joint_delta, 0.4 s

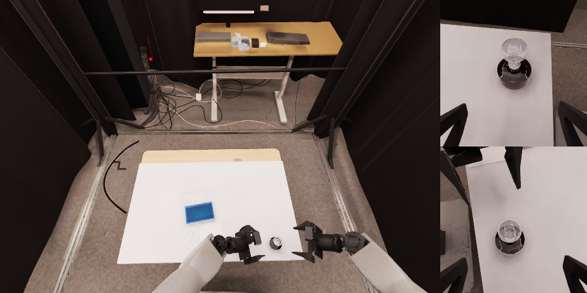R joints 12 -35 21 77 5 13 51, 352 -225 120, 17 75 -64, 98 -22 1, 89. L joints -1 13 -40 -62 -12 -11 37, 346 -88 65, 14 -83 -53, -98 -18 1, 89. Torso joints -135. Base. Camera 161 60 1037, 57 2 -82, 2 -100 -1

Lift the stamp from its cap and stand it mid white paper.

R479527522462522508490471 L522465488575485469482489 B500500500
